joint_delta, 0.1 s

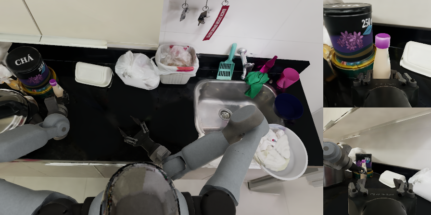R joints -161 -55 68 132 45 32 68, 376 58 374, 72 69 -1, 69 -72 1, 74. L joints 141 19 -70 -112 -108 -15 -48, 588 398 284, 84 23 -50, 27 -96 0, 43. Camera -7 3 1296, 44 -11 -89, -6 -99 10

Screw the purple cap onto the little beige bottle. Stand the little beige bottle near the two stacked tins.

R500500500500500500500502 L500500500500500500500457
